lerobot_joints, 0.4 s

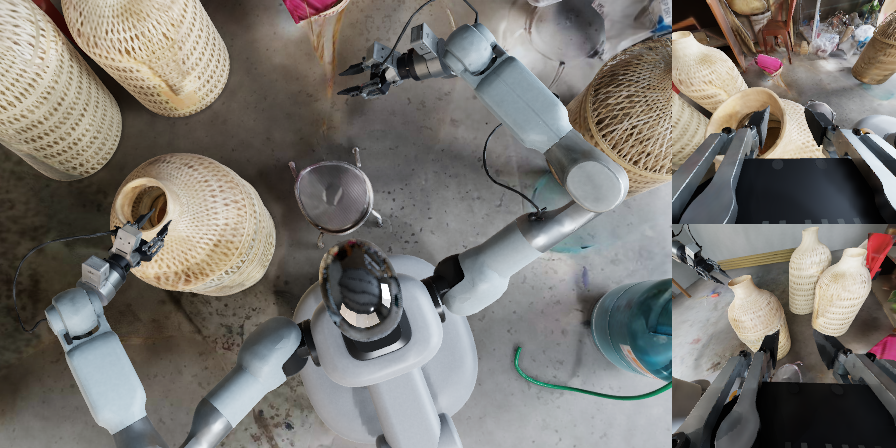R joints 98 38 -118 92 108 -26 -51, 510 -111 827, 29 83 -48, 91 -40 -14, 45. L joints 10 36 13 -106 -82 17 61, 376 395 755, 61 -54 -58, -72 -68 -12, 46. Camera 6 -6 1963, 18 1 -98, -32 -94 -7
{"right_j1.pos": 98.2, "right_j2.pos": 38.2, "right_j3.pos": -117.5, "right_j4.pos": 92.1, "right_j5.pos": 107.5, "right_j6.pos": -26.2, "right_j7.pos": -51.3, "right_grip.pos": 49, "left_j1.pos": 9.7, "left_j2.pos": 36.5, "left_j3.pos": 13.3, "left_j4.pos": -105.7, "left_j5.pos": -82.2, "left_j6.pos": 16.7, "left_j7.pos": 60.5, "left_grip.pos": 50}

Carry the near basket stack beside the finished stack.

{"right_j1.pos": 98.4, "right_j2.pos": 38.2, "right_j3.pos": -117.9, "right_j4.pos": 92.1, "right_j5.pos": 107.7, "right_j6.pos": -26.1, "right_j7.pos": -51.4, "right_grip.pos": 50, "left_j1.pos": 21.8, "left_j2.pos": 36.1, "left_j3.pos": 4.0, "left_j4.pos": -93.3, "left_j5.pos": -82.6, "left_j6.pos": 24.5, "left_j7.pos": 66.7, "left_grip.pos": 50}
